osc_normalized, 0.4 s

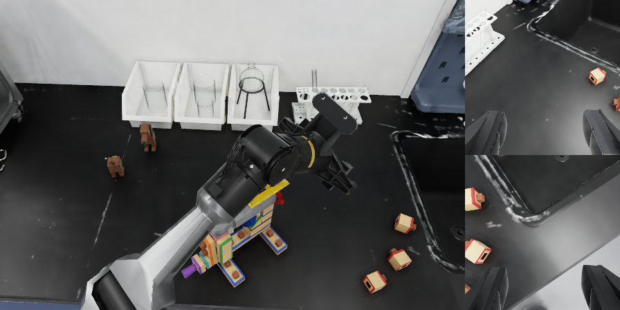R 237 -435 191, 46 -25 -85, -50 -87 -2, 50. L 397 -132 311, 55 -59 -59, -78 -61 -11, 54. Camera -1 24 766, 65 3 -76, 5 -100 0

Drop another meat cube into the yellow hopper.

[0.000, 0.000, 0.000, 0.000, 0.000, 0.000, -0.01, -0.018, -0.055, -0.033, -0.002, -0.001, -0.023, -0.10]
